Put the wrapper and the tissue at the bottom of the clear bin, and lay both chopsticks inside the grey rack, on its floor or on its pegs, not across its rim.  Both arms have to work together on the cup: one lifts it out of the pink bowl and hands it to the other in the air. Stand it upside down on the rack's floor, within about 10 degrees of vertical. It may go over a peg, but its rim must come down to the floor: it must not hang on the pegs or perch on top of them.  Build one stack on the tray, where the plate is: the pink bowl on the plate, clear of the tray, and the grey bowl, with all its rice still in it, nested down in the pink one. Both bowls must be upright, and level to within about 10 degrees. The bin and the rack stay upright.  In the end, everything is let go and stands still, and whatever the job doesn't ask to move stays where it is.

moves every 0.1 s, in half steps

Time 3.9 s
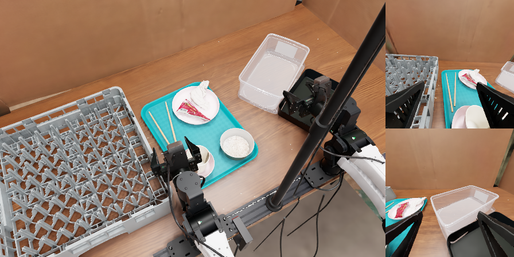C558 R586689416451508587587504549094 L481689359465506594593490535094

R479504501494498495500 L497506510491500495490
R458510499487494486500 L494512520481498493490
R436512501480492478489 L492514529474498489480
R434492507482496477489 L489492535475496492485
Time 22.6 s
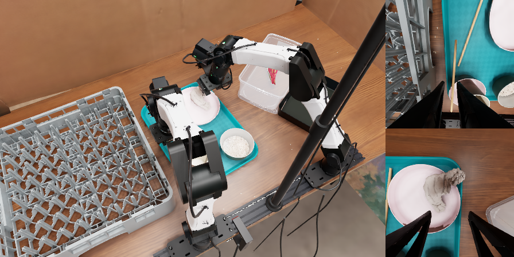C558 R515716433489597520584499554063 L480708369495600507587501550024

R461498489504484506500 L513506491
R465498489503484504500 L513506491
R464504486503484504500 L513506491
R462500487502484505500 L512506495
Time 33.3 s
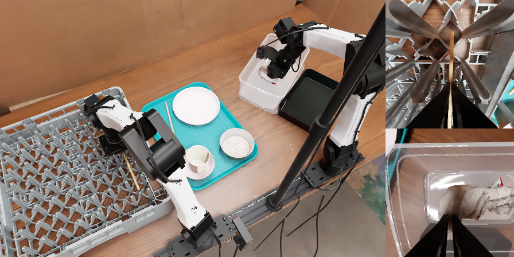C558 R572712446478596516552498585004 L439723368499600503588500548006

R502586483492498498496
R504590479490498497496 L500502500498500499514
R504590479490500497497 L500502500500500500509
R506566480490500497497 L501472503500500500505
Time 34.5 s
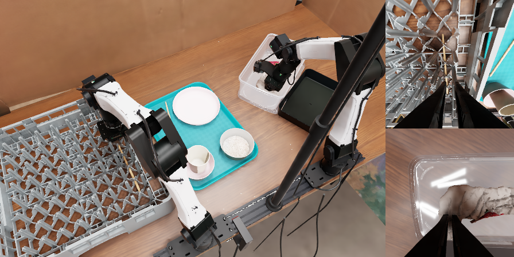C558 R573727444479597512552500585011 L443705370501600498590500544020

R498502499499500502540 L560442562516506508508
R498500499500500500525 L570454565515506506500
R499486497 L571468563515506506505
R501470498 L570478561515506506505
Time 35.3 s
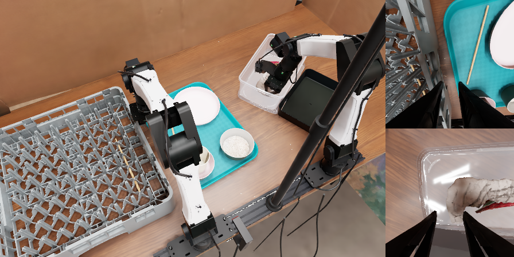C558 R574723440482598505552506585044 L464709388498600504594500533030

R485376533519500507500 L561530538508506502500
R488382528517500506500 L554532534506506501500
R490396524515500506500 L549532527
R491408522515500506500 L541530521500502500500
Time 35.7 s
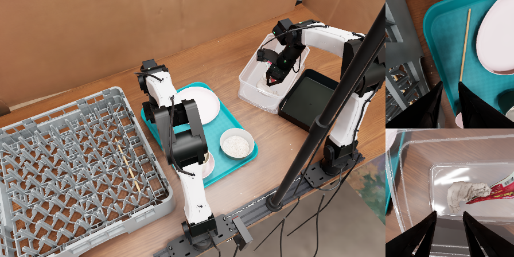C558 R573711442481598506552505585044 L472715394498600508596500529030

R493424519515500506500 L529524513
R494428517515500506500 L525520513500502500500
R494430515515500506500 L522516514
R494430517515500506500 L523516512
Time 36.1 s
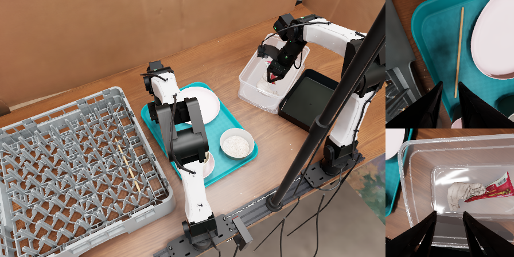C558 R573707442481598506552505585044 L475718396498600509596500528030

R494432517515500506500 L522514509500502500500
R494434515515500506500 L520512508
R495436513513500505500 L518512509
R495436513513500505500 L518512509
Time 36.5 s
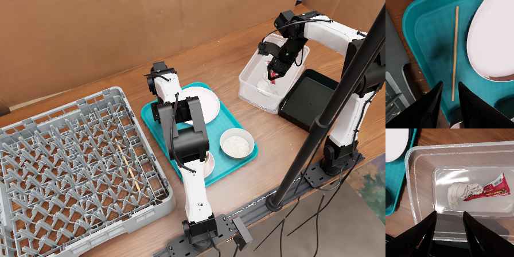C558 R573704443481598506552505585044 L477720397498600509596499527030

R494438515515500506500 L519512507500502500500
R495444513515500506500 L515508506
R496450512513500505500 L512504504
R495450511513500505500 L510502503
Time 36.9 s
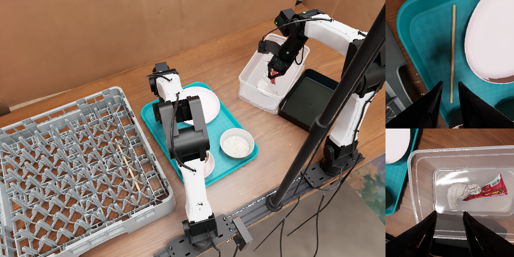C558 R573703443481598507552504585044 L478722398498600509597499526030

R496450512513500505500 L508502502
R496450512513500505500 L508500502
R497458510511500505500 L508500502
R497476505507500504500 L508500502
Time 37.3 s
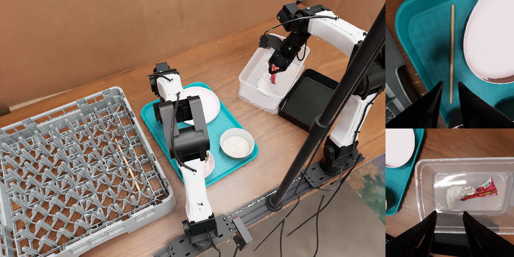C558 R572697444479597512552501585044 L478722398498600509597499526030

R499494502 L504500500
hold
hold
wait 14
L499520506
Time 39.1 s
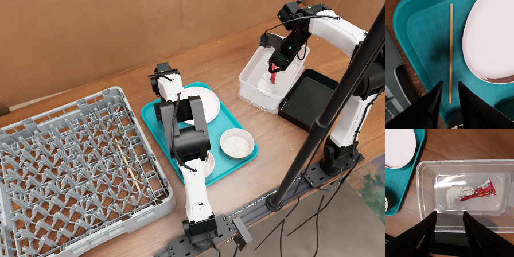C558 R572696444478597512552501585044 L479722398498600510597499526030

L498544513
L499556511
L501560503494500499500
L501552503
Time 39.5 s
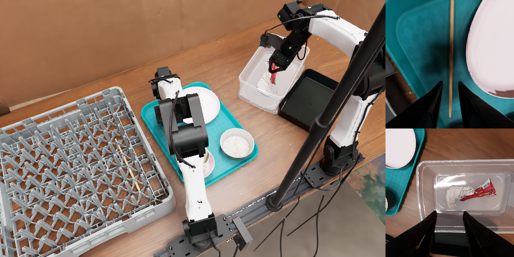C558 R572696444478597512552501585044 L478730401498599511597500526030

L501546507
L503532504
L504520497
L504510497
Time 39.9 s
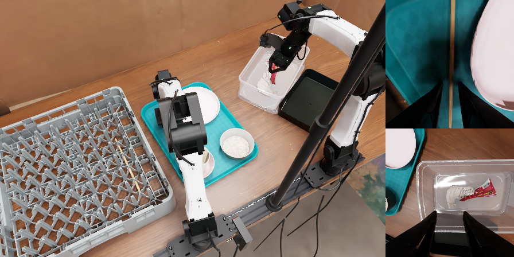C558 R572696444478597512552501585044 L478733402498599510597500526030

L504510497
L504510497
L504510497
L504510497498500499488
L504510497498500499488
L500512496496500498476
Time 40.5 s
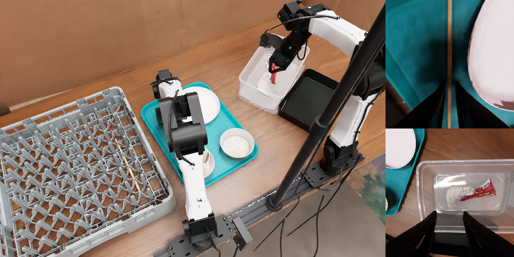C558 R572696444478597512552501585044 L478733402498599511597499526012

L499512493496500500481
L498490495496500500494
L496468494496500500494
L496432498497500501494
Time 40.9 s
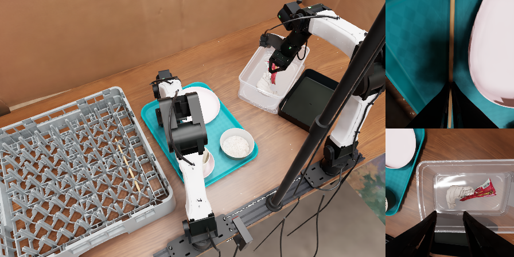C558 R572696444478597512552501585044 L479733400499600507597500526006

L495400509
L493388523512498504494
L492382534519498503494
L493402530519500503494
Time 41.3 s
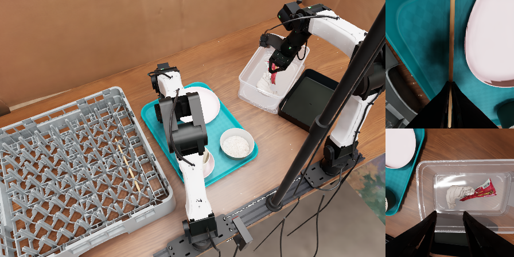C558 R572696444478597512552501585044 L479724398499600502597500526006

L493422530521500504494
L494440524517500502494
L496446521514500503494
L496446521514500503494
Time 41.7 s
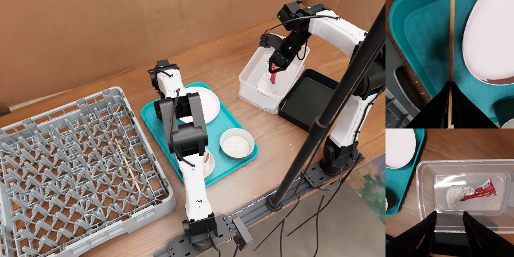C558 R572696444478597512552501585044 L479722399499600503597500526006

L496446521516500504494
L495452518514500503494
L499468511509500500494
L500488504
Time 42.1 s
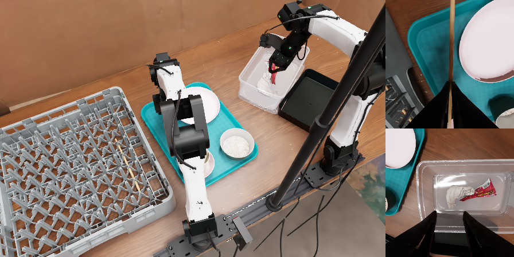C558 R572696444478597512552501585044 L478715402497599510597500526006

hold
L501504498
L501504498
L501504498
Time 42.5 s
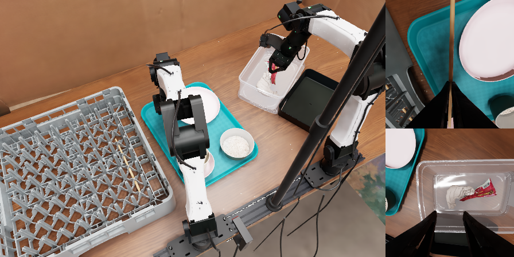C558 R572696444478597512552501585044 L478715402497600509597500526006

L502504501
L502504501
L502504501
L500504500
L500504500
L502504501
L502504501
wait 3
L501504498
L500504500
L499474497498498499494
L500444500498494499494
L499452506
L482454500504492502494
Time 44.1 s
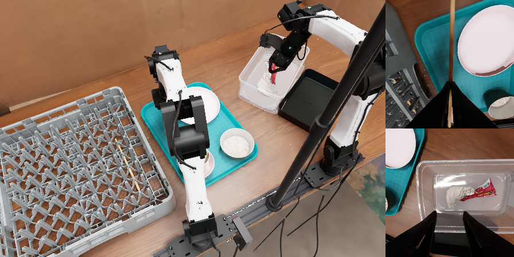C558 R572696444478597512552501585044 L478708402498600508596500527006

L469452477498490499494
L460442473500490500494
R492502489500498500505 L439454466504488502494
R483502480500498500505 L430470457504490502494
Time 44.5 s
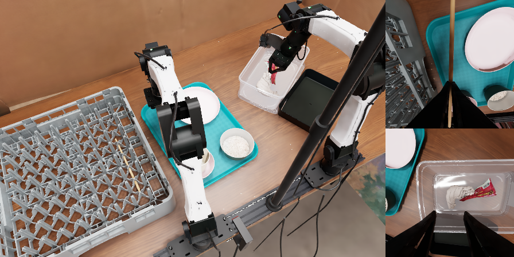C558 R572697444478597512552501586047 L472702397498600505594500533006

R477502470 L426476447504492502494
R481500470 L449478454
R481492468502500501506 L455486448500500500494
R477486466504500502507 L453492442498500499494
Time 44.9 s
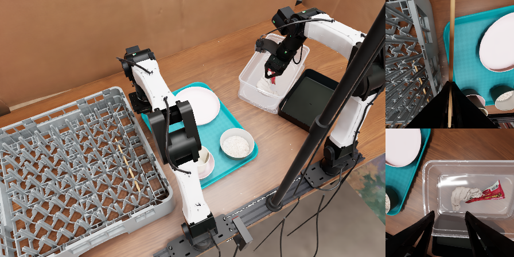C558 R568699440478597509549503587053 L462700391498600506593500537006

R472482459 L440494433498498499494
R481480468505502503500 L454492445
R480482465505502503507 L456490446500500500494
R475484460506502501507 L452490444498500499494
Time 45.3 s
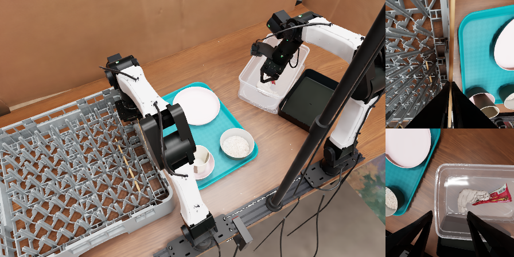C558 R563699435477597509547503588059 L452701384498600505591499541006

R467486450506500501500 L440492433
R479484462 L453492447499500502494
R482484466506504501508 L456492450499500502494
R479486462506504501508 L453492447499500502494
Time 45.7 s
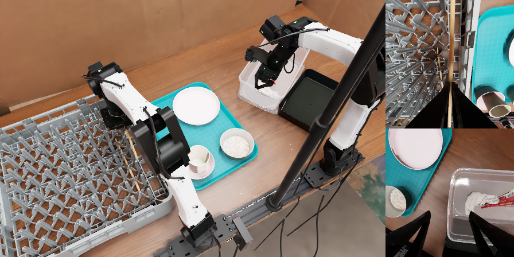C558 R558699429476597509545503589067 L443701377498600504590500543006

R470488453 L440492438501498503494
R481486463504504500500 L452492449
R482486466506504501508 L455500452500500500494
R479486462506504501508 L453508451498500499494
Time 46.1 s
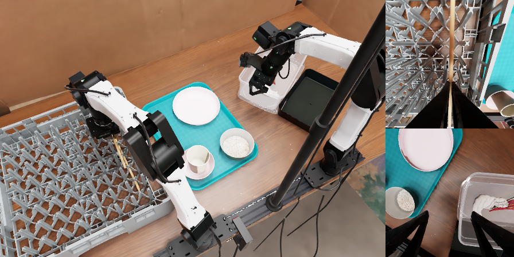C558 R553699423476597508543503590074 L434700369498600504589500546006

R473486452505502503500 L441514445498498499494
R469486451505502503507 L454544458
R469486451505502503507 L474572476
R470488453506502501500 L494592486494504495494
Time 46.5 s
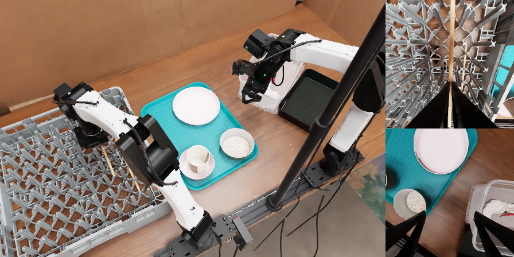C558 R546699414475596507539504592082 L426705364495600506587501548006

R467488447506502501508 L507596481491504491494
R460488441505504503508 L507590481493502492494
R473488457505506503500 L508564480494502495494
R473488457505506503500 L507558481494502495494
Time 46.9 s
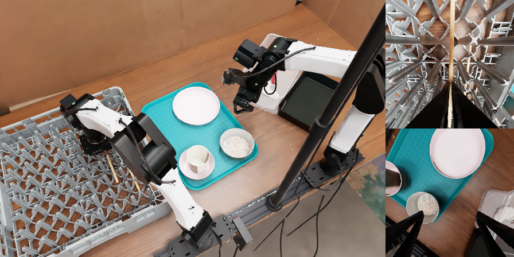C558 R538699405474596507536504593089 L427715364497600505588500547006

R468490452506504501500 L505562482494500495494
R474490460506504501500 L507556481494500495494
R469490459505504503500 L511544479492500494494
R461492458507504504500 L507528481494500495494
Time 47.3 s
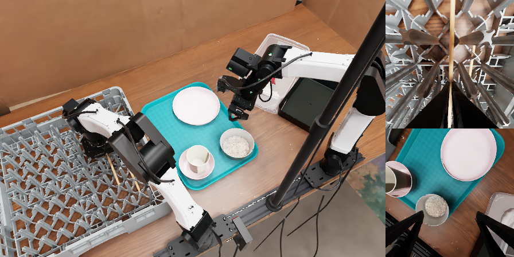C558 R533698397473596507534503594089 L427720364498600504588500547006

R466492465505504503500 L504522484
R461494462505504503500 L505522482
R453492460507504504500 L504522484
R458486467507504504500 L504520484
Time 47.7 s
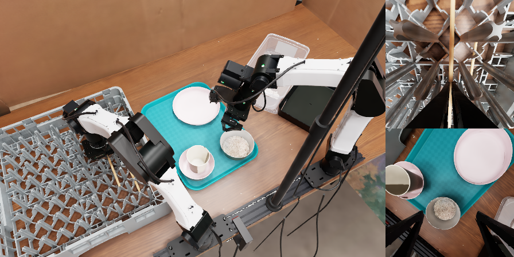C558 R527700388474596506531503595089 L427722363499600504588499548006

R453484465506504505500 L503514490
R448482462508506506500 L501506494
R456484468506504505500
R453486465506504505500 L501502498500500500514
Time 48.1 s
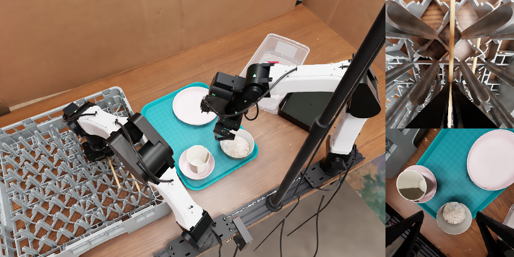C558 R521700380473596506529502596089 L427723362499600503588499548007

R446484461507504508500 L500502500500500500508
R454484467507504508500 L503500499500500500505
R452484462505504507500 L504474500
R447484459505504507500 L503448499
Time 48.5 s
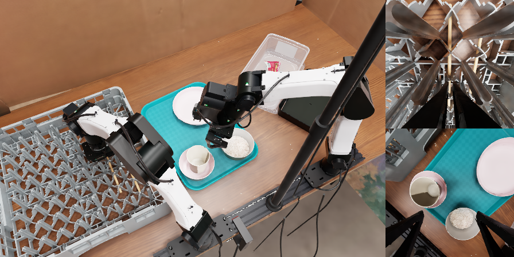C558 R514701373472596506527502596089 L427722361500600502588499548011

R454484467506504505500 L501448503
R465486471506504505500 L495428509504500505500
R470484480506504505500 L490410515508502506500
R470482480506504505500 L486400520511502510500
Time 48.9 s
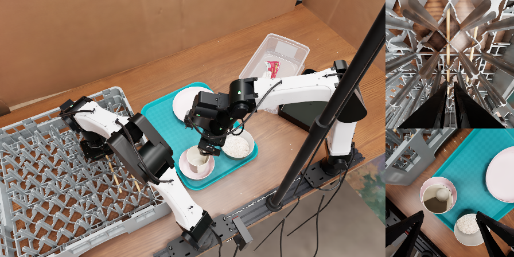C558 R509701367470595506525502597089 L429716359503600498588498548013

R472484481504504505500 L485406521512500511500
R480486490505504503500 L489424517511500510500
R482486491505504503500 L491428518512500511500
R482486491507504504500 L492432516512500511500
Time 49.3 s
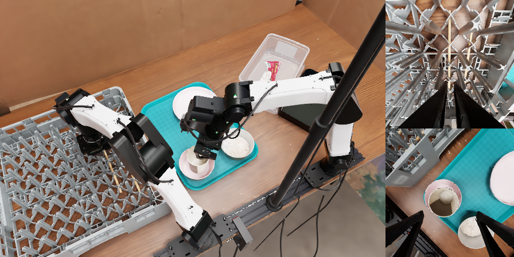C558 R506701364470595505524502597089 L428710360503600498588498547013

R480486490506504505500 L492430516513500514500
R482486491504504505500 L494430515513500514500
R483486494504504505500 L495430513513500514500
R483484494504504505500 L494428515513500514500
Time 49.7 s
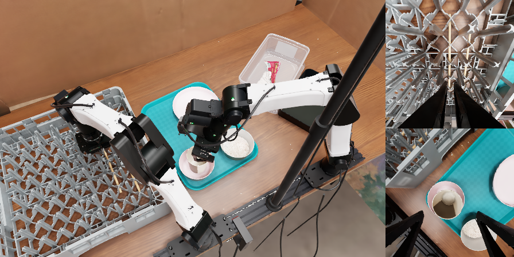C558 R504701362470595505524502597089 L427708360502600499588499547013

R484484492505504503500 L494428515513500514500
R485486494505504503500 L494430515514500512500
R487486498506504505500 L495438513514500512500
R491486500506504505500 L495442513512500511500
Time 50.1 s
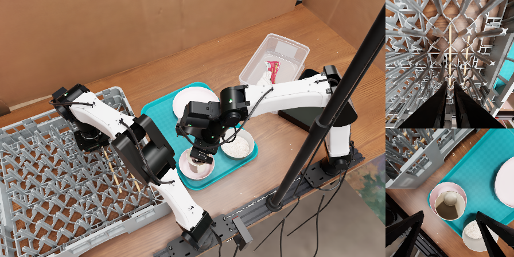C558 R503701361470595505523502597089 L427705360500600500588500547013

R492486503504504505500 L498446513512500511500
R492486503504504505500 L496448512512500511500
R492486503504504505500 L496448512511500510500
R493486501504504505500 L499450511512500508500
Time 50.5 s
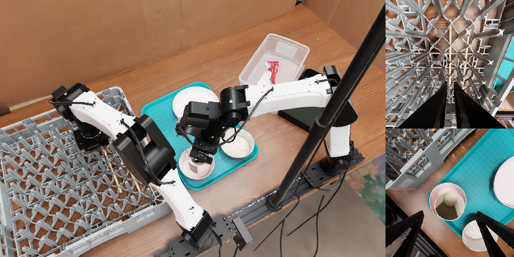C558 R503700361470595507524501597089 L427703361499600501588500547013

R493488501 L496456512512500508500
R497492501 L500472509506500505500
R499496502 L500490504
L502502501
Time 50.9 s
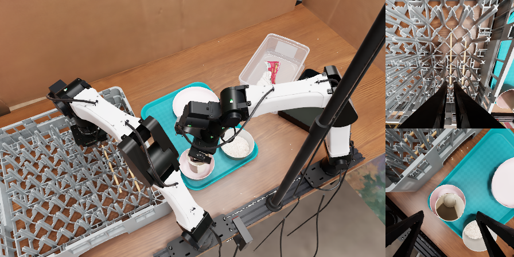C558 R502699362469595508525500597089 L426698362495600506588502547013

L504506502
L501506503
L502506501
L500506500
L500504500
L500504500
L500504500
L500504500
L500504500
L500504500
L498504499
L498504499
L500504500
L500504500
L500504500
R501524498 L498504499
R499546497 L500504500
R504562497
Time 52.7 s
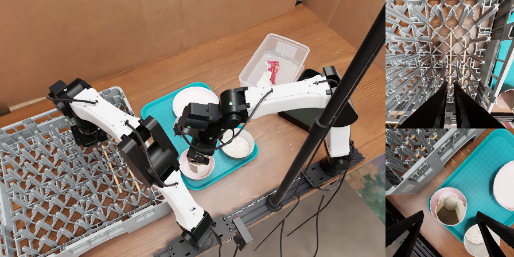C558 R501702361466594508525501597089 L426698362496600505588501547013

R512568499499500493500
R512564499499500493500
R511566501500500491500
R511568501500500491500
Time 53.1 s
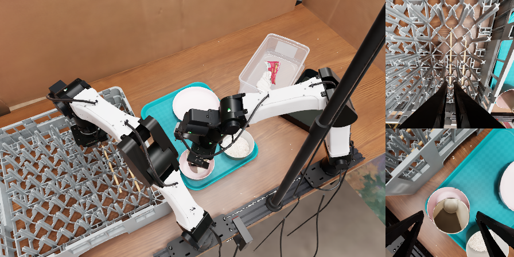C558 R500708361465593508525501597089 L426698362496600505588501548013

R511570501500500491500
R513558500500500491500
R515544501500500491500
R513532502499500493500
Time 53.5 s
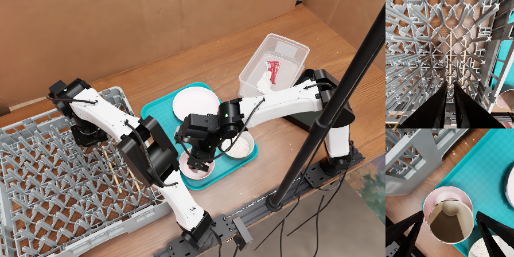C558 R500712361466594508525501597089 L426698362496600505588501548013

R511530501501500494500
R511530501501500494500
R513530502499500493500
R511524501501500494491
